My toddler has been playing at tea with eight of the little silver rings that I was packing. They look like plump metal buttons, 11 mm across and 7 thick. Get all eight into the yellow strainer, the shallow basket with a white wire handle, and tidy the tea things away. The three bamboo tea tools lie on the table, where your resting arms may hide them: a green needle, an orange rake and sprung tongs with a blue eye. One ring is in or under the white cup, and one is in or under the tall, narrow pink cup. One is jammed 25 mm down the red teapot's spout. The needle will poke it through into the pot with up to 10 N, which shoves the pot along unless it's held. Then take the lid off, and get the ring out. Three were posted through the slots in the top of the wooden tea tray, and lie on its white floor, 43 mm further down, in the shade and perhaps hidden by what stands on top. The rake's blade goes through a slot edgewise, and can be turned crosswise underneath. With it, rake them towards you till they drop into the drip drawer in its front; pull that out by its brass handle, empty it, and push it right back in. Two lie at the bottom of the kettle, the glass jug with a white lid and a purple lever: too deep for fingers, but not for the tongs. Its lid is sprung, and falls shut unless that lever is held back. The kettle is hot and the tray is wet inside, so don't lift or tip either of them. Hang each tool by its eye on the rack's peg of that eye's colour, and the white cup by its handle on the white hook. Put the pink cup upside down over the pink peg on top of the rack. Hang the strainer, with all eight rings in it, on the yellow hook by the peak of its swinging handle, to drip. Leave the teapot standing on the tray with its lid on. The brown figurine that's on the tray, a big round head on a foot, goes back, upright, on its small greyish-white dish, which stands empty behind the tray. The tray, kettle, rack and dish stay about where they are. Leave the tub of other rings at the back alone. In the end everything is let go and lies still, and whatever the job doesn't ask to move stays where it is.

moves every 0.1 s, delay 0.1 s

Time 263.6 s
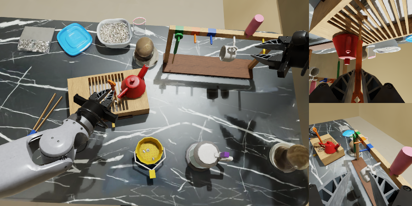C573 R574644333431557544554501584031e611592230 L471674317547544577415501552010e380616230

L495497506501517501491
L496497506501517501491
L496497506501517500491
L495497507501517500491
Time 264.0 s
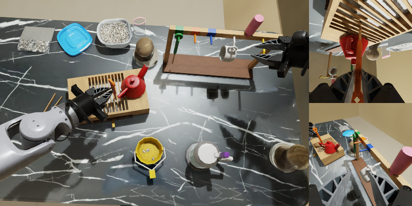C573 R574644333431557544554501584031e611592230 L471674317564544563430502571010e378612228

L496497507501517500491
L496497508501517500491
L497498507501517500491
L497498508502517500491
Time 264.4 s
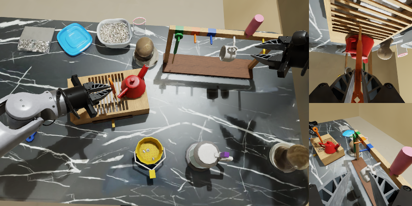C573 R574644333431557544554501584031e611592230 L471673318580544540454502589010e380613232

L497498507501517500491
L497497507501517500491
L498497508501518500491
L499498507501510500491
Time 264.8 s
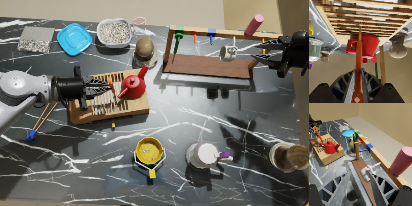C573 R574644333431557544554501584031e611592230 L470673318588544517480502598010e383616239

L499498507
L499492501
L499484501
L500479501
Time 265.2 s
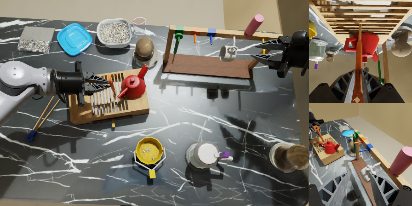C573 R574644333431557544554501584031e611592230 L470671320589544513485502599010e385617243

L500479501
L500475501
L501470501501499500491
L512463506501492500491
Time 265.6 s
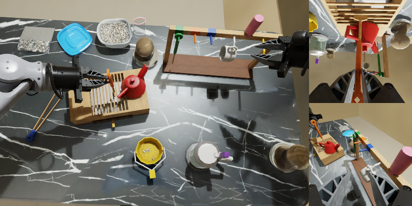C573 R574644333431557544554501584031e611592230 L470663320589544513485502599010e384614242

L521461510501487500491
L530457508501486500491
L532455510501484500491
L535460509502484500491
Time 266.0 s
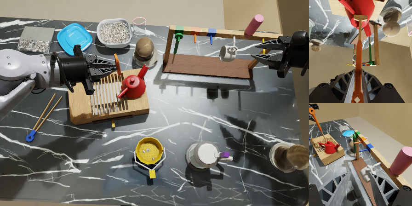C573 R574644333431557544554501584031e611592230 L479647324584544531465502593010e382610240

L535468509502483500491
L537479508501484499491
L538485508501484499491
L525493503500491499491
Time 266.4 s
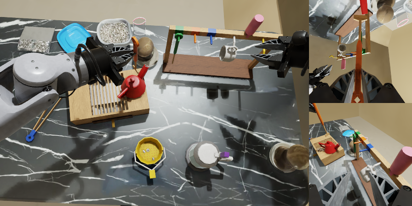C573 R574644333431557544554501584031e611592230 L490637329574544551443501582010e384611243

L527495502500492499491
L527498512500484500491
L541498507500484499491
L541500507500484499491
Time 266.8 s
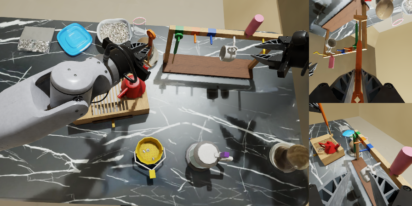C573 R574644333431557544554501584031e611592230 L502635334559544568424500565010e395619255

L540505507500485499491
L539509509500484499491
L526508504499491499491
L524513503499493499491
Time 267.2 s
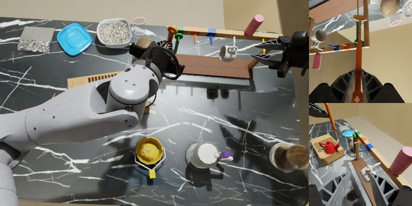C573 R574644333431557544554501584031e611592230 L516637337542543580411500546010e416629266

L520520510500487500491
L526524505499489500491
L523526504499490500491
L520529506499490500491
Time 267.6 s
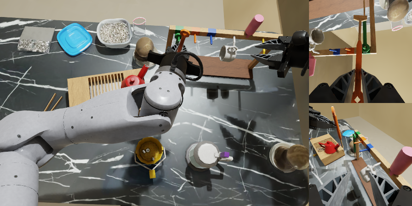C573 R574644333431557544554501584031e611592230 L523643339531543585406501533010e429633269

L520531505499491500491
L513521504499494500491
L511518503499495500491
L509515504500494500491
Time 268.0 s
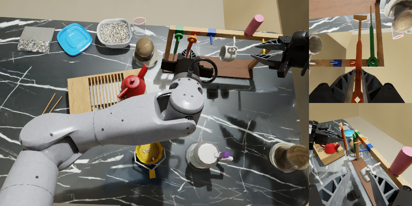C573 R574644333431557544554501584031e611592230 L530653342519543588402501521010e443637269

L510516502500495501491
L508513502500495500491
L506511502500496500491
L505509502
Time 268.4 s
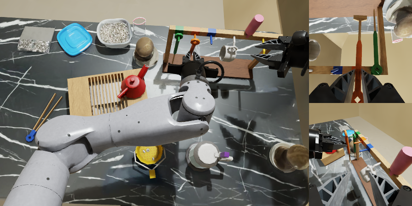C573 R574644333431557544554501584031e611592230 L534658343513543589401501513010e450638268

L503508502500498500491
L503507502500497500491
L504507501
L504507501499498500491
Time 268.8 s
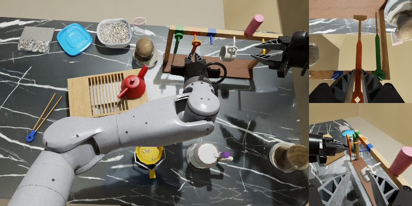C573 R574644333431557544554501584031e611592230 L535661344510543590401501510010e454639267

L502505501e508506494
L501502500e505505495
L500502500
hold
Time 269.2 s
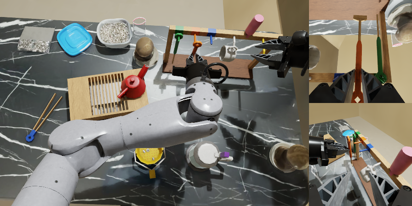C573 R574644333431557544554501584031e611592230 L536663344508544590400501509010e456640265

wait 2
L500505504
L500509506501499500491
L499510506
L501509504
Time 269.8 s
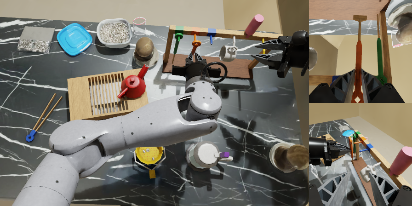C573 R574644333431557544554501584031e611592230 L536665345508543590400501508010e457640265

L500507503500499499491
L500507503
L500508503
L500507504
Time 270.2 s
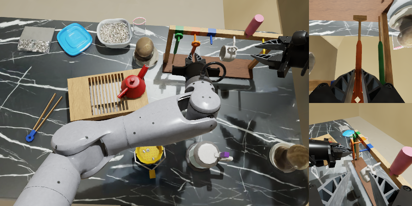C573 R574644333431557544554501584031e611592230 L536667347507543590400502507010e458640265

L500505502
hold
hold
hold
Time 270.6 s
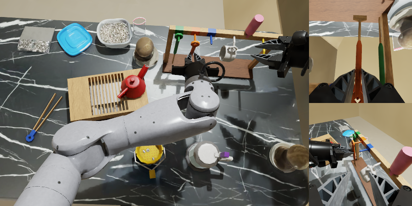C573 R574644333431557544554501584031e611592230 L536669348507543590400502507010e458641265

L501501501
L501501503
L500501504
L500499504
L500500504
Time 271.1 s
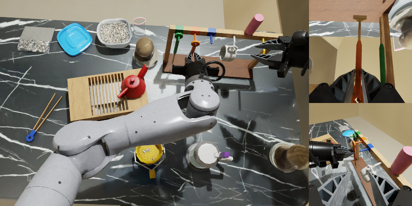C573 R574644333431557544554501584031e611592230 L537669349507543590400502507010e459640265

L499500504
L499500505501500499491
L499500506
L498501507501499500491
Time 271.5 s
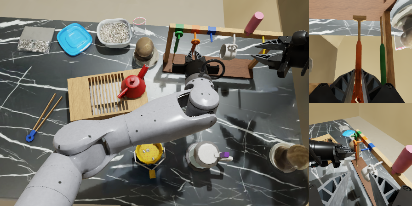C573 R574644333431557544554501584031e611592230 L537669350508542590400503507010e459640265

L498501508
L498501505501500500491
L498500505502500499491
L498500507
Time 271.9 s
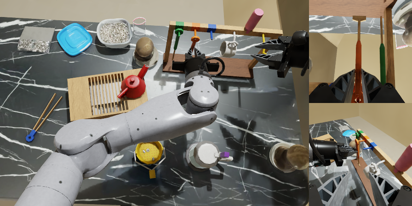C573 R574644333431557544554501584031e611592230 L537668352508540591400504507010e460639265

L498501505
L499498503
L499498502
L499498502
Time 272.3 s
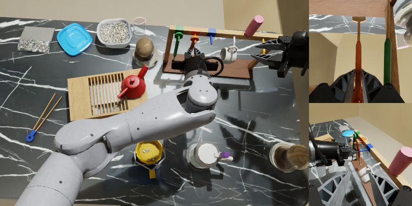C573 R574644333431557544554501584031e611592230 L537669354508540591400504507010e460639265

L499498502
L499497502
L499498501
L499498501
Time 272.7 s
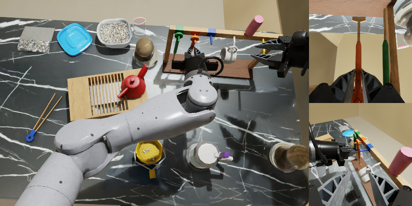C573 R574644333431557544554501584031e611592230 L537669354508540591400504507010e460639265

L499498501
L499498501
L499498501
L499498501
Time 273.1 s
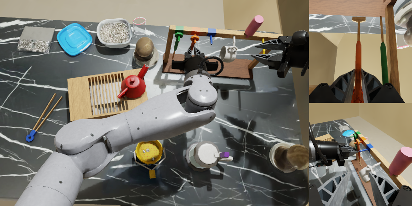C573 R574644333431557544554501584031e611592230 L537669354508540591400504507010e460639265

L499498501
L499498501
L499498501
L499498501
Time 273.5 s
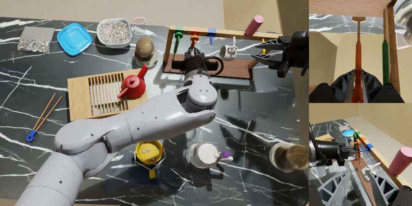C573 R574644333431557544554501584031e611592230 L537669354508540591400504507010e460639265

hold
hold
hold
hold
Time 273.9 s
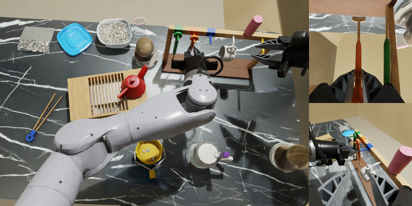C573 R574644333431557544554501584031e611592230 L536669354508540591400504507010e460639266

hold
hold
hold
L501499500500500500517
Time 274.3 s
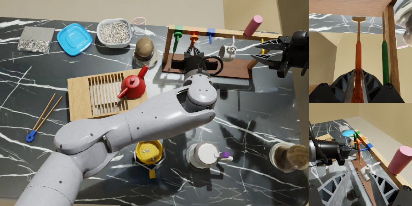C573 R574644333431557544554501584031e611592230 L536669354508540591400504507010e460639266

L501500500500500500517
L501501499500500500512
L502508496
L503509495
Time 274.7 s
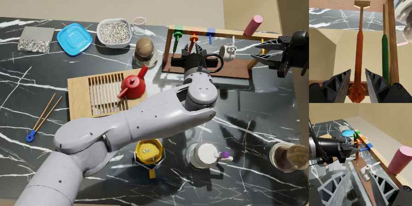C573 R574644333431557544554501584031e611592230 L536666355507538592400504506025e460639266

L503509495
L502509496
L502509496
L502509496
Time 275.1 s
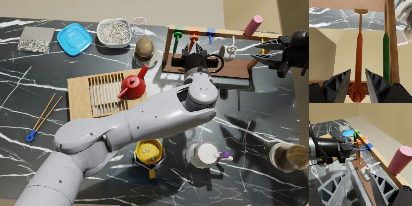C573 R574644333431557544554501584031e611592230 L536666355507537592400504506025e460639266

L501509496
L501509496
L501509496
L501509496
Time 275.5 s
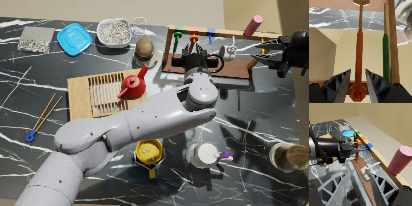C573 R574644333431557544554501584031e611592230 L536666355507537592400504506025e460639266

L501509496
L501507497
L501505498
L500503499
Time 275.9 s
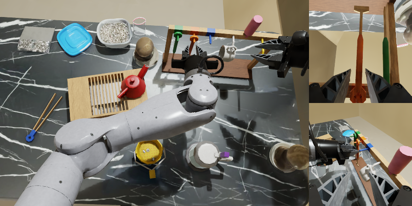C573 R574644333431557544554501584031e611592230 L536668354507539592400504506025e460639266

hold
hold
hold
hold
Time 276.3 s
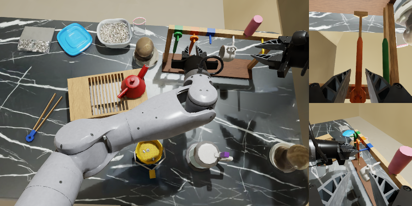C573 R574644333431557544554501584031e611592230 L536668354507539592400504506025e460639266

hold
hold
hold
hold
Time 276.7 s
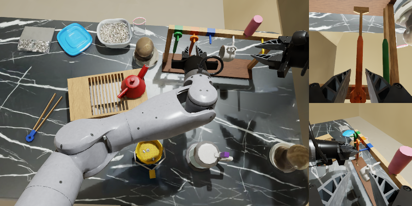C573 R574644333431557544554501584031e611592230 L536668354507539592400504506025e460639266

hold
hold
hold
hold
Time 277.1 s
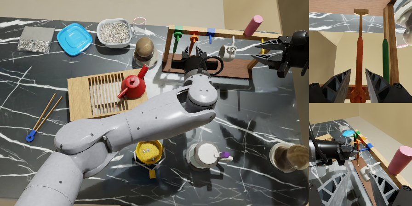C573 R574644333431557544554501584031e611592230 L536668354507539592400504506025e460639266

hold
hold
hold
hold
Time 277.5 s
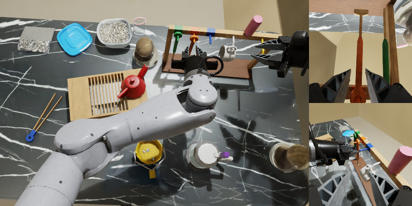C573 R574644333431557544554501584031e611592230 L536668354507539592400504506025e460639265

hold
L500501485
L499502470
L500503464
L491505467496501499511
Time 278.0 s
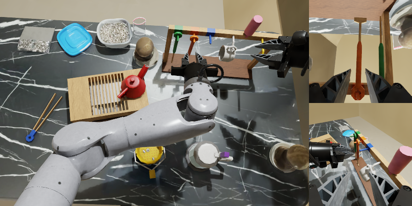C573 R574644333431557544554501584031e611592230 L536669347507539592400503506025e457642264

L484508469492501498511
L483506478493501498506
L480507482491501498500
L474510482488501498500
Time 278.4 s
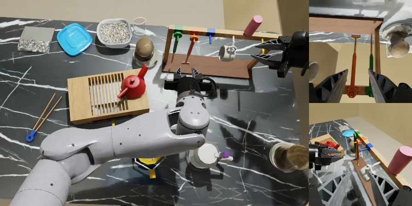C573 R574644333431557544554501584031e611592230 L530672335510548587400506508036e448646261

L474508485490500498500
L473508484489500497500
L472510482487500496500e474508486
L476507487490499497500e481507488
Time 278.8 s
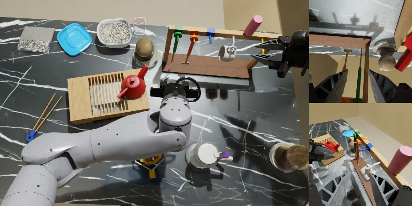C573 R574644333431557544554501584031e611592230 L521676329512561578401509508036e439648259

L477509486489498497500
L474510483486498496500
L479506489491498497500
L478505489491498498500
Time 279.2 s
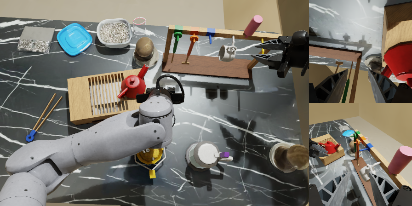C573 R574644333431557544554501584031e611592230 L510681322514575565401515505036e429650255

L475510483487499498500
L476506489491498498500e477491499
L476507488491498500500e477488502
L472508485490499502500
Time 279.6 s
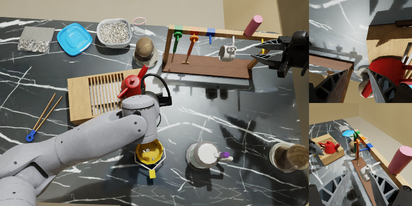C573 R574644333431557544554501584031e611592230 L501685316515584552402518500036e422648253

L471508485490499502500
L471509484490498502500e476484501
L470510483489498503500e475479504
L469509486490499505500
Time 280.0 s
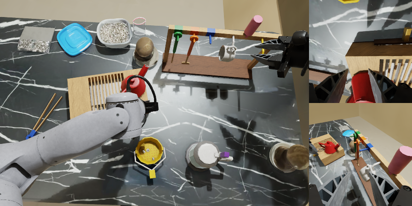C573 R574644333431557544554501584031e611592230 L490690308512592537401515496036e413644252

L470509485490498505500
L472509484490497504500e482481502
L475508486491496503500e482477505
L482503495496498503500
